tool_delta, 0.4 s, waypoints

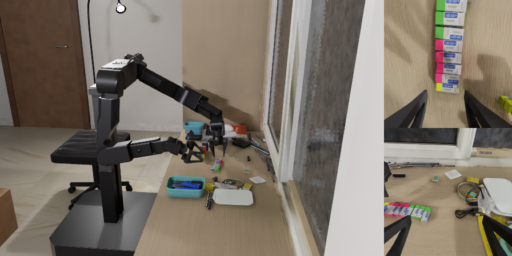R 45 708 1538, 94 34 -10, -9 -3 -100, 99. L 148 780 1709, 7 98 -20, -98 10 18, 50. Camera 813, 0 34 94, 100 0 0

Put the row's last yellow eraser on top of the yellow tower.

L496502518499499505499
